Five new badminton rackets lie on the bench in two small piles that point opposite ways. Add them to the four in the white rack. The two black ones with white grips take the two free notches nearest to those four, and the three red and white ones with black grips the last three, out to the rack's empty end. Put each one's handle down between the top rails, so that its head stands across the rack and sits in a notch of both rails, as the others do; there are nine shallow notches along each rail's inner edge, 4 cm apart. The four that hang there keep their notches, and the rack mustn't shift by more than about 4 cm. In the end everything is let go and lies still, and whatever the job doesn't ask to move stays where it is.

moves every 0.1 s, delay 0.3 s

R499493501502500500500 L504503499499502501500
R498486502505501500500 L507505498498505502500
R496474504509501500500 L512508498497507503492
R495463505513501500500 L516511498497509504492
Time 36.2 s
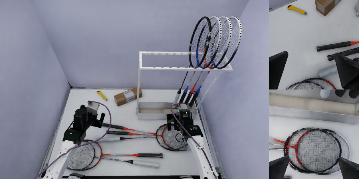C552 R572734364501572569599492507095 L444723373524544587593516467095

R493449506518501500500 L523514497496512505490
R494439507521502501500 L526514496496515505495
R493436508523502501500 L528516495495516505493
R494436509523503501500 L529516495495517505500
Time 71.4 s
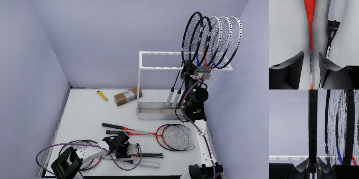C552 R567627395501445584600502500008 L490779327549587501497503400031

R500515505494500499493 L504504503498499502500
R500513506495500499493 L505505503498499502500
R499512506495500499522 L505503503498499501494
R499511506496500499522 L505500502499500501494
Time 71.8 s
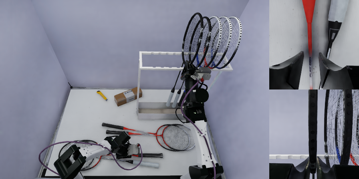C552 R567628395501446584600501499008 L490781327547588499497501400031

R498509505496500499518 L505498502499500500489
R499506504 L505497502499500500493
R499505503 L504498501499499500489
R499505503 L504498501499499500494
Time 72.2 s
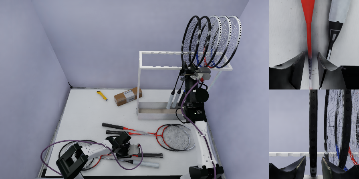C552 R567629395501447585600501499029 L490782327546589498497500400023

R499504503 L504499501499500500484
R499504503 L502499500499500500488
R499503503 L501500499499499500494
R499502502 L500500498499499500494
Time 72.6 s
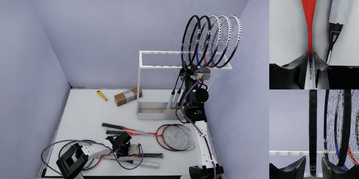C552 R567629395501448585600500499029 L491782327546589498496500400007

R499501502 L499500498499499500494
hold
hold
hold
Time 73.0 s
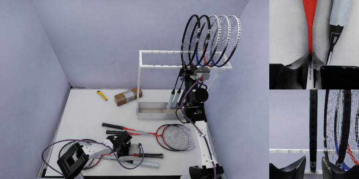C552 R567630396501450586600500499029 L491782328546589498497500400007

hold
hold
hold
R501499498
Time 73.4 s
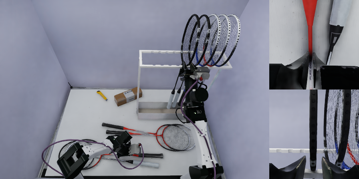C552 R567630396501450586600500499029 L491782327546589498497500400007

R501499495
R501499493
R500499491
R501499488501499500500
R501498487
R501497486
R499495487
R500495488
R500494490
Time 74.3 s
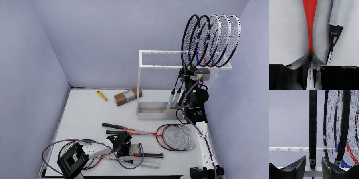C552 R568631394501450587600500499029 L491782327546589498497499400007

R500494491
R500494492503499501500
R500494492503499501500
R500494492503499501500
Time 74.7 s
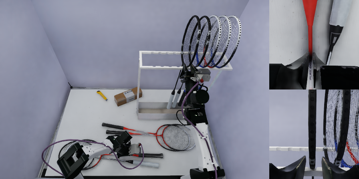C552 R568631394501451587600500499029 L491782327546589498498499400007

R500495493
R500494494
R500494496
R499494497
R499494497
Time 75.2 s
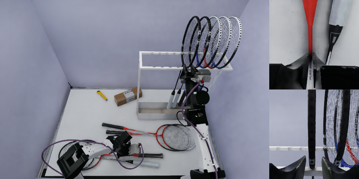C552 R568632393501451587600500499029 L491782327546589498498499400007

R499494497
R500494497
R500494497
R499495497
R499495497
R500495497
R501495497
R501495497
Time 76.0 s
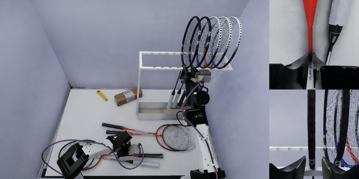C552 R568631393501451587600501499029 L491782327546589498498499400007

R500496497
R500496497
R500496498
R501496497
R501496498
R500496498
R500496498
R500496498
R500496494 L497496498499501502494
R500495491 L494492495498501503494
R500495486 L493482494498501503494
R500494480502500500500 L493472495498500504494
R500492473503499500500 L496460500
R499489467504499500500 L501450504
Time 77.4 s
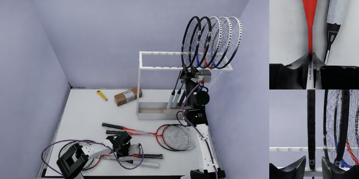C552 R568632392501451587600501499029 L489781324544590494497495400007

R499487462505498500500 L509445509503500497494
R499486461505498500500 L513445511504501494494
R499489470504499500500 L511459510503501495494
R499488470505499500500 L514461512502501492494
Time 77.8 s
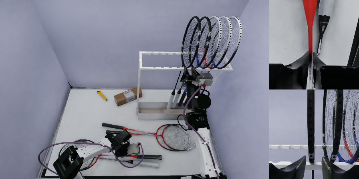C552 R568632386501450587600501500029 L489770324543590493497494400007

R498490470505499499500 L518460515501500490494
R498493477504499499500 L517464515502500491494
R496489472507499499507 L522461520502499488494
R495486468509499498507 L522461520501498487494
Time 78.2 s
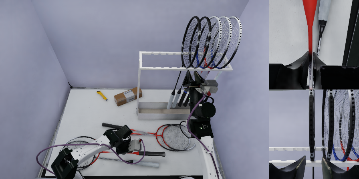C552 R568629377500447585600502501029 L492760325547588492496494400007

R495490475508499498505 L518469518500498490494
R495488472509500497507 L522466520500497488494
R493486469511500496507 L525466520498496487494
R493491476509500496500 L521474517498496490494
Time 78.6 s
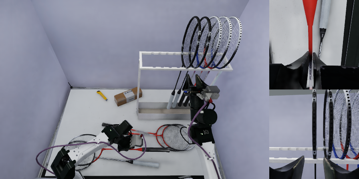C552 R567628370498443582600501503035 L497749329557582493495495400007

R493490473510500496507 L524469519497495488494
R493488470512500496507 L525466520497494486494
R493492477509500496500 L522471519497494488494
R493490473511500496507 L524466520497494487494
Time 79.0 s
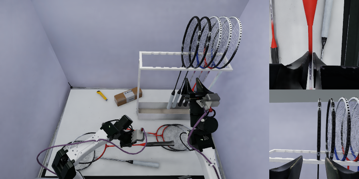C552 R565625364496437577600499504045 L502742331564577493496494400007

R493489471512500496506 L528462521496493485494
R488492468513499495500 L532454523495492482494
R487492465515499495500 L532450523494491481494
R487491463516499494500 L532447523494491480494
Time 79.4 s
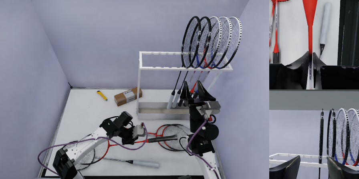C552 R561624356492430571600495506055 L508733333572569492501488401007

R488491463516500494500 L532446522493491480494
R487491464516500494500 L531445520492491480494
R486493464517500494500 L529444519491490480494
R486495466516500494500 L526442518490489480494
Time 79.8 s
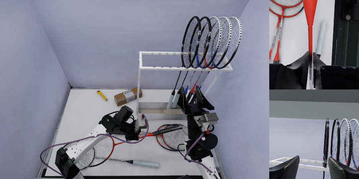C552 R557623348488423562599491508055 L514722335580559492505480402007

R487497466516500493500 L524440516489489480494
R487496466516500494500 L521438514488489481494
R487497466517500494500 L519437513487489481494
R485499466516500494500 L515437511486489482494
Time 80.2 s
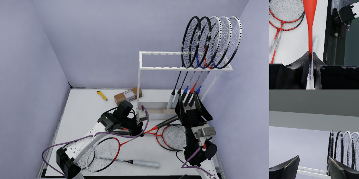C552 R552622337482414548598484510055 L520707336589546494512465407007

R486499466517500494500 L512437509485489483494
R485501468516501494500 L508437507484488483494
R486502468516501494500 L506435505484488483494
R486503468516501495500 L503434503484488483494
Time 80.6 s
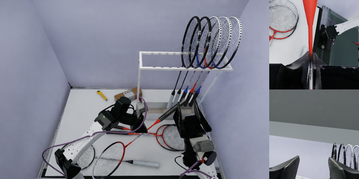C552 R548621327478409535597480510055 L522695336593536496515451414007

R486503467516501495500 L500429500484488482494
R486504468516501496500 L497424498485488481494
R485504469515501495500 L494422497486487481494
R485506470515501496500 L491419495486487480494
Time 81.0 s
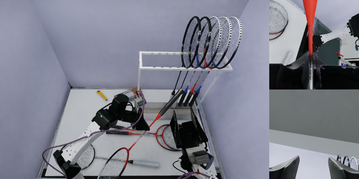C552 R544622318473406520596474510055 L524685334596529499519432429007

R485506470515501496500 L489418495487486480494
R484508470515501496500 L488418495486485479494
R483508471515502496500 L488419495485485479494
R481509472514502495500 L488420495484485479494
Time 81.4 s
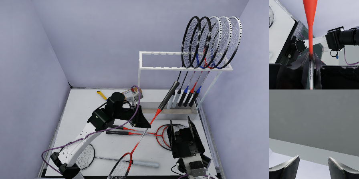C552 R540623308470405505595471508055 L523671331598520502519418447007

R479510474514502495500 L488421495484485478494
R478512475513502495500 L488421496484484477494
R476513475513501495500 L487422494483485476494
R475514475513501495500 L487421495484484474494
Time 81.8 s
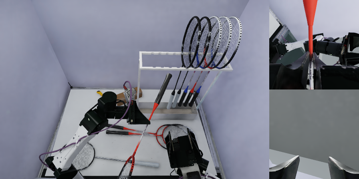C552 R537625297470406487595469505055 L520655330599511512514406470007

R477513474514501496500 L486421497484484473494
R477513474514501496500 L487422500485483472494
R478513475513501496500 L487424502486483472494
R482511482509502497500 L488436504491485475494
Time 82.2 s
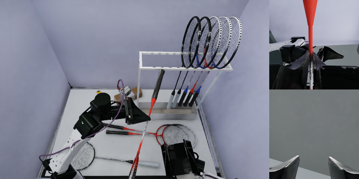C552 R532628288468409474594466503055 L519642327598503522505400491007

R483510485508502497500 L490441507492486476494
R484509487507502497500 L492446510493486477494
R483509488506501496500 L492445509494486477494
R485508493504501496500 L493451509498488480494
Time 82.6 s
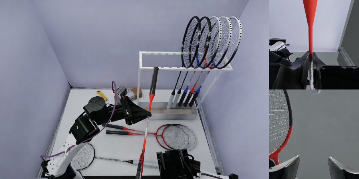C552 R529630282468412465594466500055 L518633326595495531494400505007

R485508494503501496500 L497458512498489481494
R486508495502501496500 L500465515498490483494
R485508495502500496500 L502466514498491483494
R485508495502500496500 L501464511499491483494
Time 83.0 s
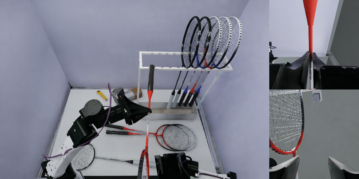C552 R527631279468414460594466498055 L517625326592488538483402511007

R485508496502500496500 L500462508500492483494
R485508496501500496500 L499461504501493483494
R483508497500500495500 L497464506501493484494
R484507499500500495500 L496469507502494486494
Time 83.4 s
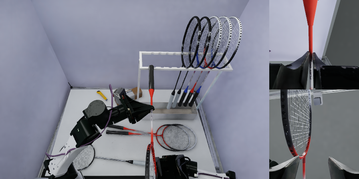C552 R526631277469416457594466498055 L520624327590487542479403516007

R486506501499501495500 L495471508503494487494
R488505502499501496500 L494470507503495487494
R489504503499501496500 L494470506504495487494
R489504503499501496500 L494471506504495487494
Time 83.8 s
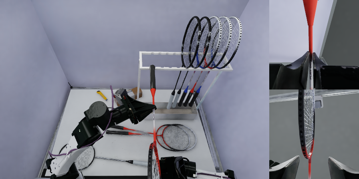C552 R525632275468417455594465499055 L521623327589486543476404517007

R489504503498501496500 L494473504504496489494
R490504503498501496500 L494477502504497491494
R491504503498501496500 L495482499503498493494
R493502503498501497500 L497489498502499495494
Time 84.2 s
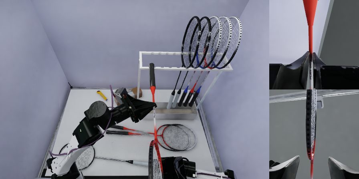C552 R524632275468417455594465498055 L521620328587481546471406516007

R496501502 L499495498
R499499502
R501499502 L501503500
R502499502 L501505500
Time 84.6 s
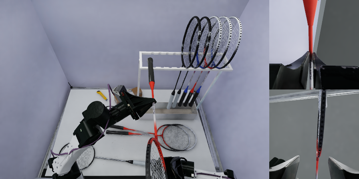C552 R522634275464418456592461498055 L520614328584473547464408512007

R502498502 L501505500
R501499502 L500504500
R501499502 L497500498
R501499501 L497499497
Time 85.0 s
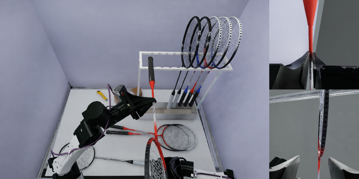C552 R521634276464418456592461498055 L520615329584474548464408513007

R502499500 L497499497
L496498497
L496497497
L496498497
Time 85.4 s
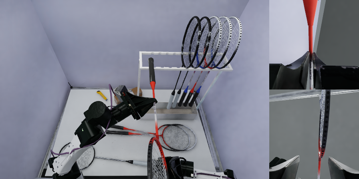C552 R521634276464417457592461498055 L521616329584475548465407513007

L498499498
hold
L501502501
L503503502
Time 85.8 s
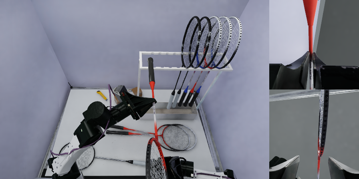C552 R521634276464417457592461498055 L520615328584474547464408513007

L503503502
R499494501500498499500 L503503502
R497489502500497497500 L503503502
R496477501500498497500 L502503502
R495466499500500498500 L503503502
R494462493501500499491 L503503502
